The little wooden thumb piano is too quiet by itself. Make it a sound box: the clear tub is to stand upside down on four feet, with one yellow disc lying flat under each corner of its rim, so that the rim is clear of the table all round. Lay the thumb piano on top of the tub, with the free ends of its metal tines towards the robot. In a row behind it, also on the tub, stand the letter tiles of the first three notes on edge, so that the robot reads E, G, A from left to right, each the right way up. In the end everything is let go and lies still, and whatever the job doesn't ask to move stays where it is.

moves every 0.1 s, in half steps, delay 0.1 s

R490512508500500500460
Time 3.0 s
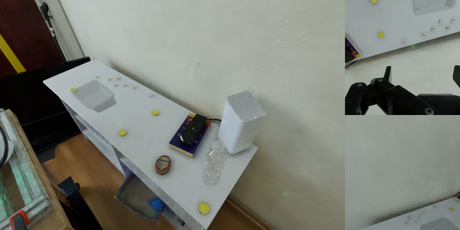C545 R433520384511595530442482579088e335450286

R481524518497498501460
R452556542496498500461
R430584565493496501470
R408612585493496501479
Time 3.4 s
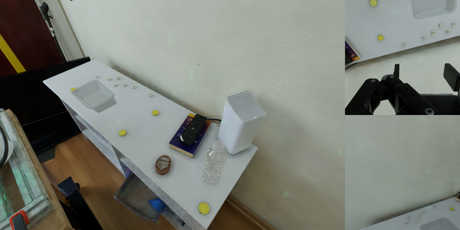C545 R430525386510596527441483579062e336450287

R396630595492496503488
R393638598492496503500
R395640599490498502500
R397640600489498504500
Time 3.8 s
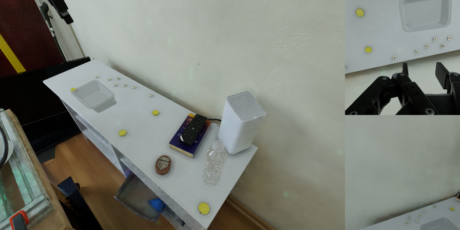C545 R416540398508597523438487577045e340447291

R397640600491498505500
R395642603490496507500
R395644603490496507500
R395646608490496508500
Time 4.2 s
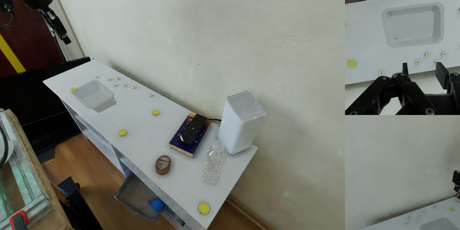C545 R397564412508598517436492576045e350442309

R397646613490496508500
R402648617490496508500
R402652620490498511500
R402656620491498514500
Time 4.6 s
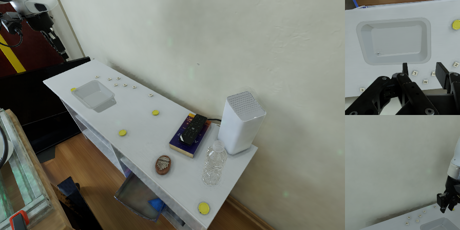C545 R381584424508599510432498573045e364443333

R398660620491500514500
R399666618490498513500
R401670615490498508500
R413666603489498506500
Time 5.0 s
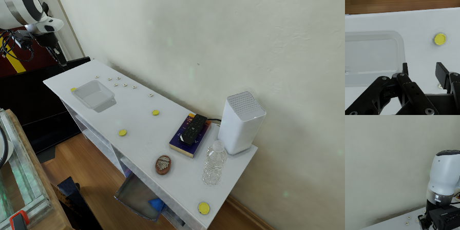C545 R365605438502600506430497571045e379455359

R429662593490498502500
R458636571491498500500
R483612552495500497500
R503576537496500494500
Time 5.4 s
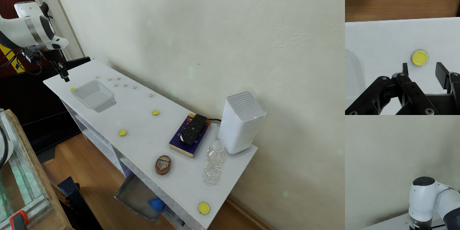C545 R352627448497600501429497570045e380473379

R512548526499500493500
R512522521501502494500
R512508517
R511500514
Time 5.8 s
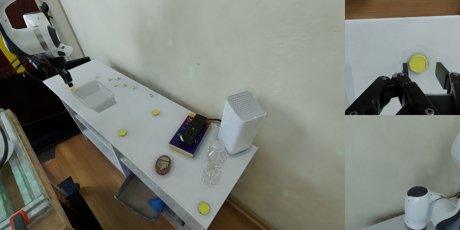C545 R352635450497600499428499570045e380481384

R511500510
R509500509
R510500507
R508500506
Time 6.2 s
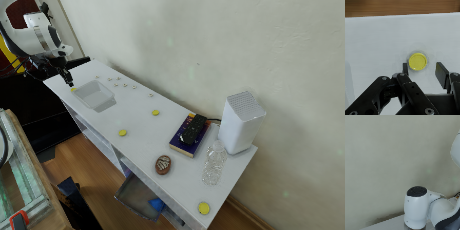C545 R352635451498600500429499570045e380481384

R505500503
hold
hold
hold
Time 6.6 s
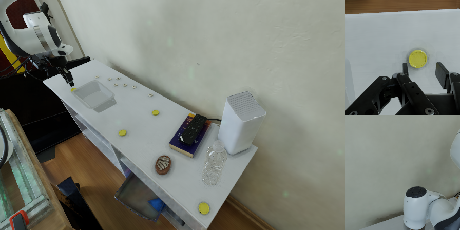C545 R353635452499600500429500571045e379481384

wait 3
R500514500
R497526501
R497534501
R494536504
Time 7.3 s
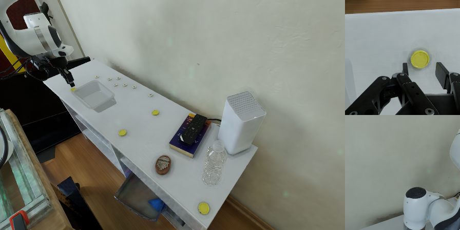C545 R354636451500600499429501571045e378482385

R493534506
R494530508
R494528508
R493526510
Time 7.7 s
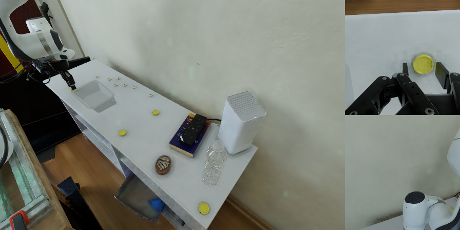C545 R354641451501600498429502570045e378485387

R491526509
R491522509505500504500
R491518509505500504500
R491512509505500504500
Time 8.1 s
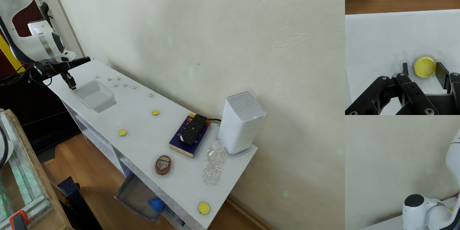C545 R354644451501600497429503570045e377487388

R491508509505500504500
R491504509505500504500
R492504507505500504500
R495504506
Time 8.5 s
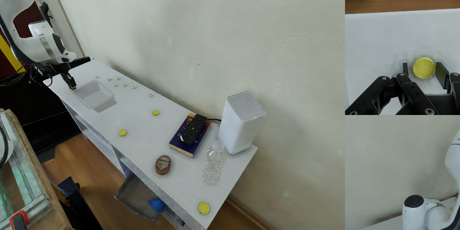C545 R353644451501600498429502570045e377488388

R497504503
hold
hold
hold
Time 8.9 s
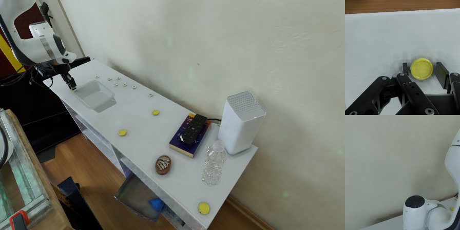C545 R353645452499600499429500571045e377489389

hold
hold
R500498500500498500460
R500498500500498500460
R500498500500498500460
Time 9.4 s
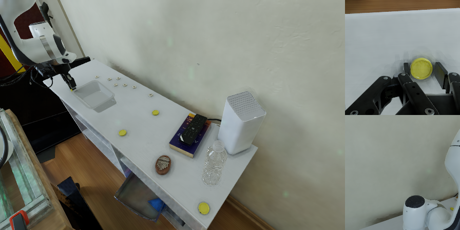C545 R353645452499600499429500571038e377489389

R501500498500498500467
R501488498500498500469
R501478498500500500469
R503452499500500500469
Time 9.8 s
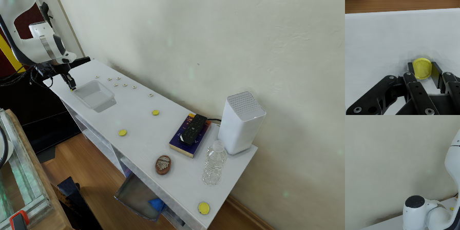C545 R353645452499600500429500570031e377488388

R503428497
R528396487
R552374469
R605374445494500499490
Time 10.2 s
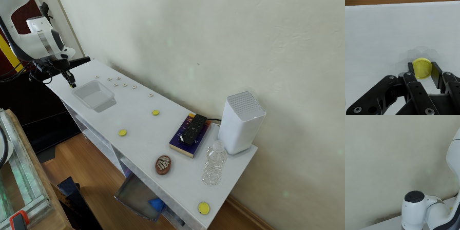C545 R354638455499600502429498570031e378484386

R647384429493500501490
R676408414491500500490
R686432408493500501490
R682454408492500503490
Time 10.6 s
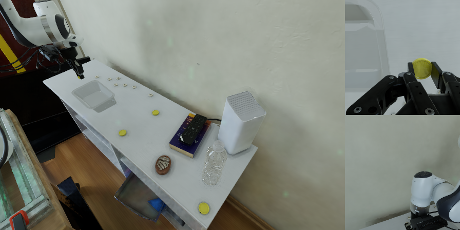C545 R371625453500600503429498570031e386473377

R673468412492500503490
R668480419494500504490
R665486424496500505490
R666496427
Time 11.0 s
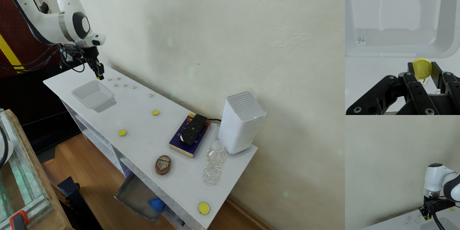C545 R406621441501600501429500571031e398469366

R670502433
R674510439
R675522446
R673536450496498505490
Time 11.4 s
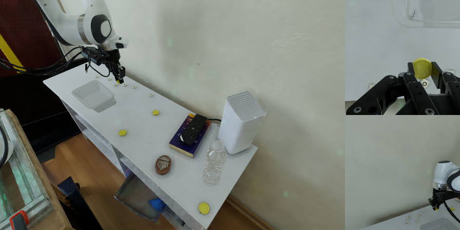C545 R433621431502600501429500571031e408470359

R672548452496498505490
R665562457497500507490
R661574462497500507490
R625582472498500508490
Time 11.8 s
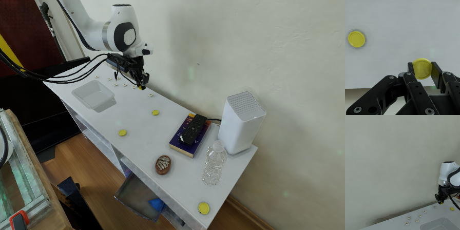C545 R461627423502600500429502570031e419477355

R592588483498500508490
R548580496498500508490
R520568505499500506490
R505550509499502506490
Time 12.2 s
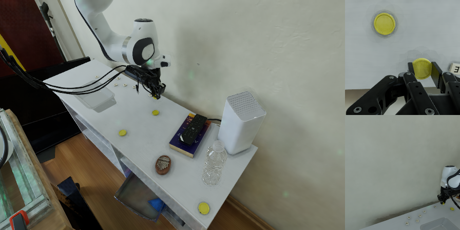C545 R475638419502600500428501570031e427489354

R501536507
R502522505
R503514503
R501506503
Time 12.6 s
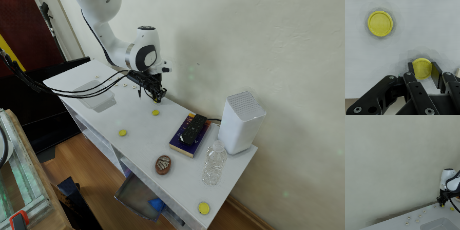C545 R475644420500600500429500570031e429494355

hold
hold
hold
hold
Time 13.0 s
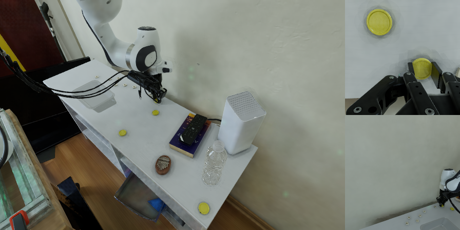C545 R475644420500600500429500570031e429495355

hold
hold
hold
hold
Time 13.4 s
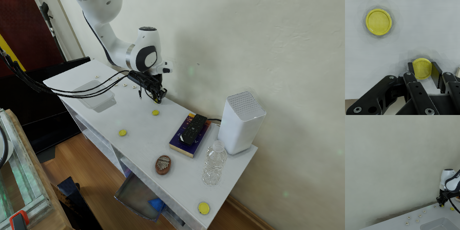C545 R475644420500600500429499571031e429495355

hold
hold
R500500500500500500515
R500498500500500500515
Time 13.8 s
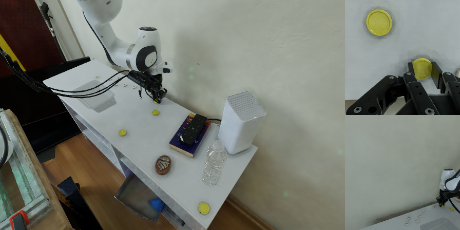C545 R475644420499600500429500571031e429495356

R500490500500500500515
R500482500500500500509
R499466497
R498452495
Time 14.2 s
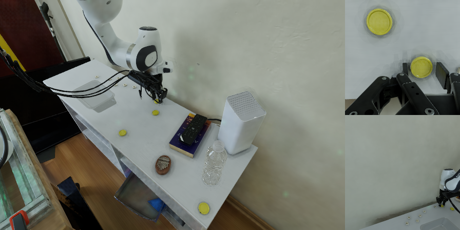C545 R476644420499600500429500571046e428495355

R494444466
R490442436
R482452392
R479460360
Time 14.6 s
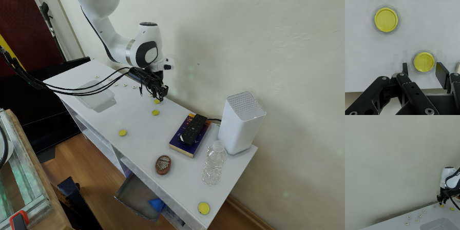C545 R477640418500600499429500570046e428491354

R479484374
R479502402
R478518443
R479528475503496497500
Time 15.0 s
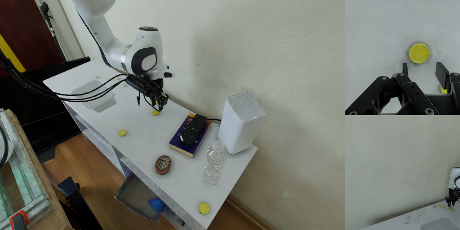C545 R477639402498600498430500571046e429486347

R483526494503496497500
R490526502504496495500
R494520504506498496500
R498514504504498495500
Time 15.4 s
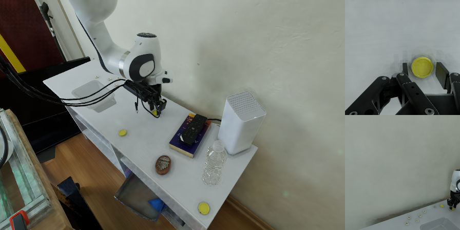C545 R474643398497600497429500571046e429487347

R502506505504498495500
R504502506504498495500
R504502506504498495500
R504502506504498495500
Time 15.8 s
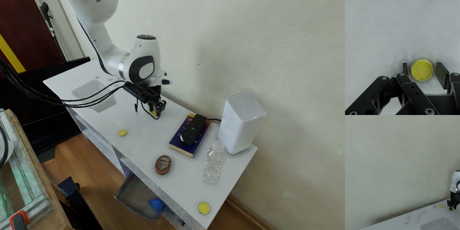C545 R474645398497600497429500571046e430488348

R501502503
hold
hold
hold
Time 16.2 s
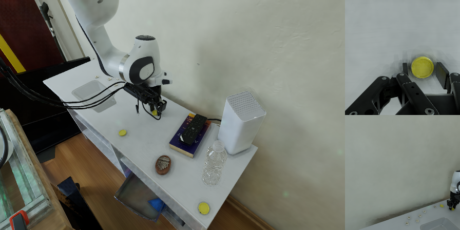C545 R475645399499600499428500569046e430488348

R496498498
R496498498
R496498498
R496496498
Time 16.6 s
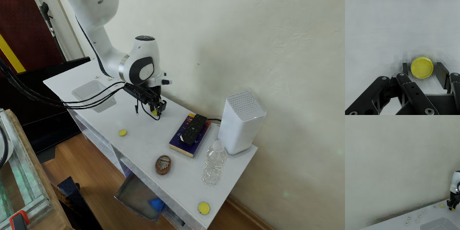C545 R475645399499600499429500570046e430489348

R498496499
R498496499
R500496500
R500496500
R500496500500500500460
R500496500500500500460
R500496500500500500460
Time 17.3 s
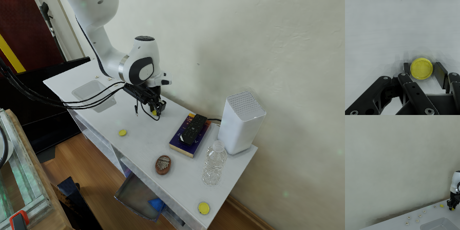C545 R474645399499600499429500570038e430489348

R498498499500500500467
R498488499500500500469
R498478499500500500469
R504458500500504500469
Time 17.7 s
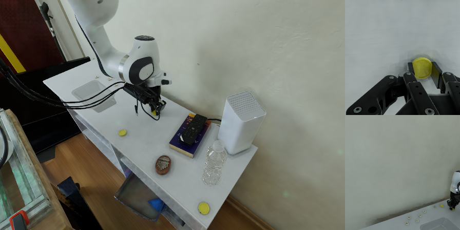C545 R474645399499600499429500570031e430488348

R509442500500510500490
R537444497499528502490
R561454493498546504490
R590472491499564506490
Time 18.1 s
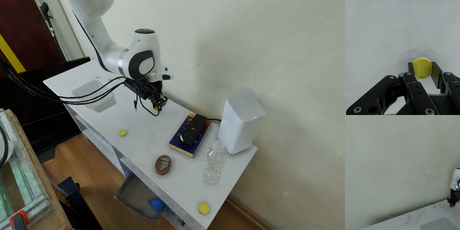C545 R478638399501600500434501575031e428485346

R614490496499574506490
R604516500499566506490
R585540506498554504490
R550560512497534505490
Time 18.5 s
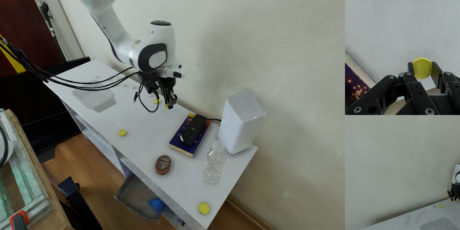C545 R493633397501600501462500593031e429485345

R525570514497520505490
R511566514497510505490
R507556514498506504490
R507540514
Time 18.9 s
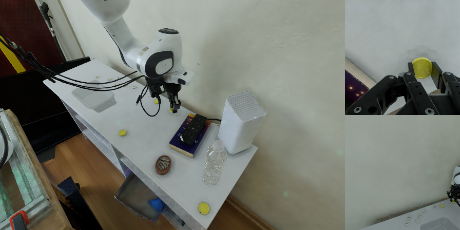C545 R496640396500600501472500596031e432491346

R509528513
R509522513
R509518513
R508518510
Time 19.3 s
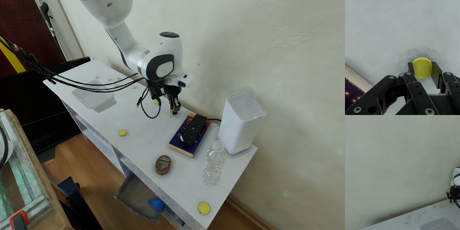C545 R496642397500600500473500596031e433494347

R507518510
R505516509
R502514505
R501508503
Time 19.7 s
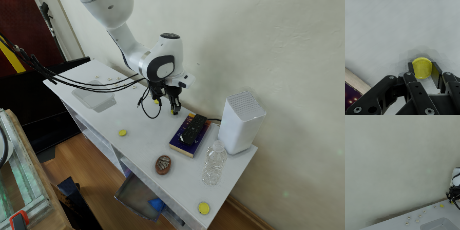C545 R497644398500600501474500597031e433495348

hold
R500496496
R500494496
R497494497
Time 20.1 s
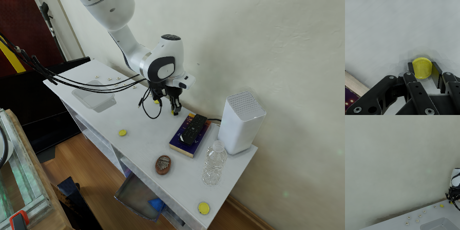C545 R497645398500600500475500597031e433497349

R497496497
R496496498
R496496498
R496496498
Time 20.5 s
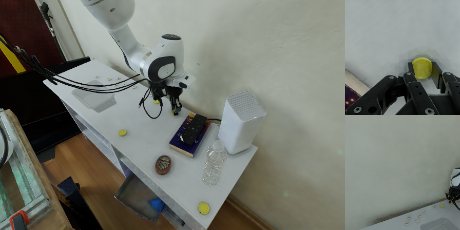C545 R497645398500600500474500597031e433497349

R496496498
R496496498
R496496498499500502515
R496494498499500502515
R498484499500500500515
R500474500500500500509
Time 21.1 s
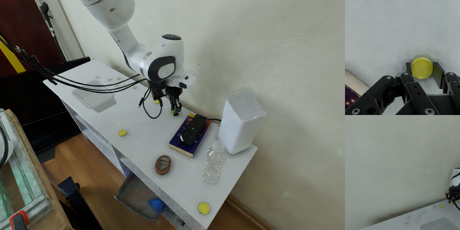C545 R497645398499600500474500597041e433496349

R495460497
R490450493502498501500
R478430472501494503500
R465414451501490503500
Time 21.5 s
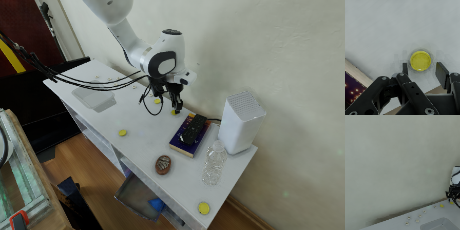C545 R498640398500600500473500596046e432493348

R460396405501486503500
R458384368501482503500
R463388333502480501500
R469396316502478501500
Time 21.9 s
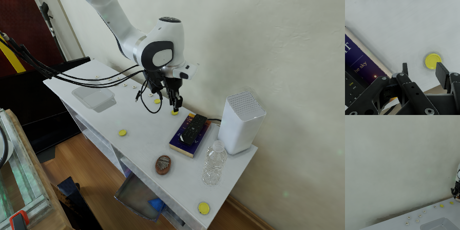C545 R497629389499600499468501595046e429482342

R479416307503478499500
R486432311503476499500
R497450316503476497500
R508464321505476498500
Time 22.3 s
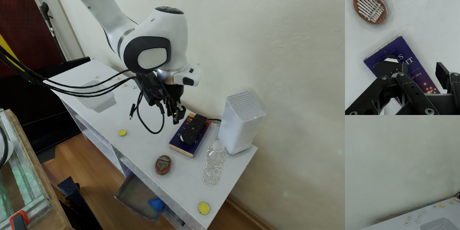C545 R496616359498600498458501591046e423467326

R520478324506476496500
R531490325504476495500
R542506328504476495500
R552518330504476495500
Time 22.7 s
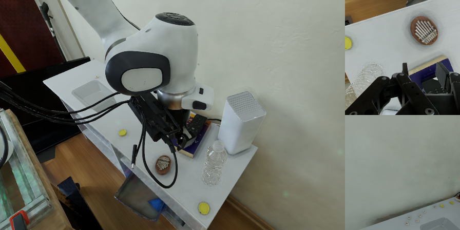C545 R498612324497600498446500584046e420463311

R568542340504476495500
R585568345504478495500
R596610379503478497500
R604642409503478499500
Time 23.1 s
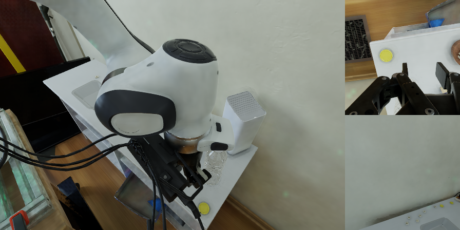C545 R504615298499600499437500577046e422468300

R594648458503482499500
R584642490501484498500
R563618503499490497500
R549594503497492497500
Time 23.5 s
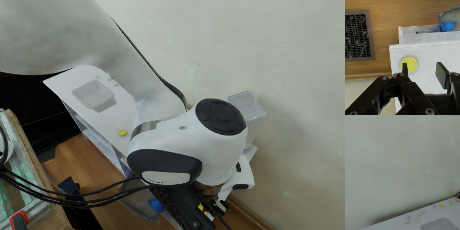C545 R513632291498600501431497572046e432483294

R538570498495496496500
R534556494495496496500
R530540492496498494500
R527530490496498494500
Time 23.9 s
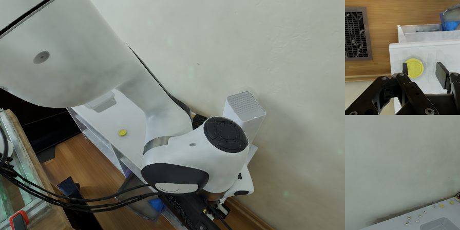C545 R515641292497600502430496571046e436492294

R524524491494498493500
R523520493494498493500
R523518493494498493500
R522518495496498494500
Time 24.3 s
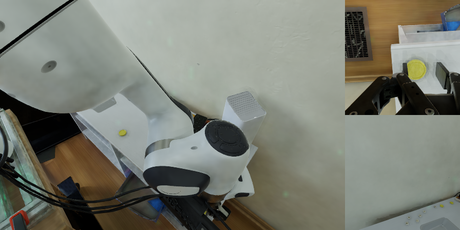C545 R515643291497600502430497571046e436494294

R520518496496498494500
R512514497
R507508499
hold
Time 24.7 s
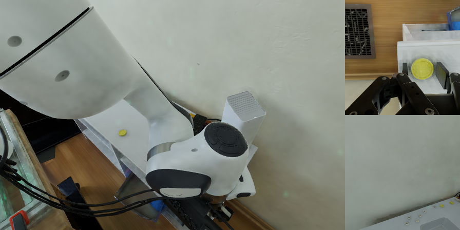C545 R518645291499600500428499569046e437496294

hold
R500494500
R498496499
R496496500
